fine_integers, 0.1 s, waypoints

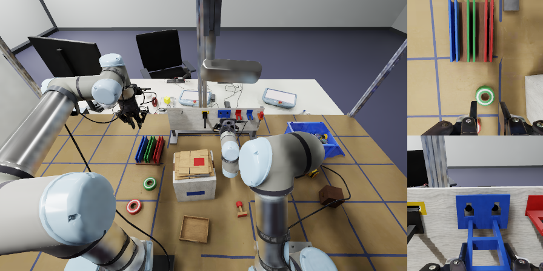R 688 -129 220, 95 -1 -31, -1 -100 0, 43. L 528 309 350, 0 0 -100, 0 -100 0, 26. Camera -70 -12 926, 68 1 -73, 0 -100 0
68819,-12939,22036,25402,-45,18374,4273,52780,30903,35019,31402,-10,71,2616

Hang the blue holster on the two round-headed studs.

69622,-12841,22042,25297,-104,18588,283,52796,30882,35007,31427,11,43,2642
